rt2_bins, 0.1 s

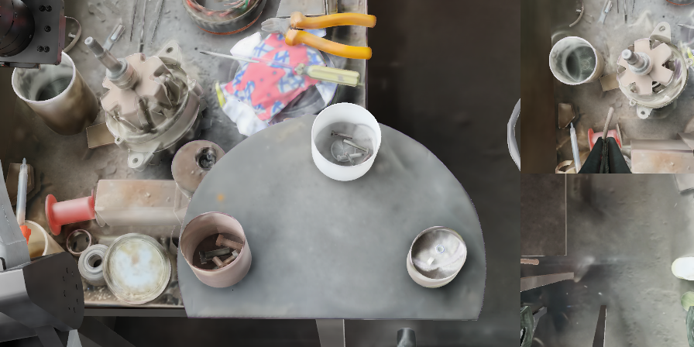R 277 -276 306, 47 0 -89, -2 -100 -1, 98. L 429 317 292, 39 11 -91, -2 -99 -12, 2. Camera 3 -8 905, 41 12 -91, 3 -99 -11

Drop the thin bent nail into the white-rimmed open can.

0 128 128 128 128 128 128 0 138 139 112 130 130 128 255
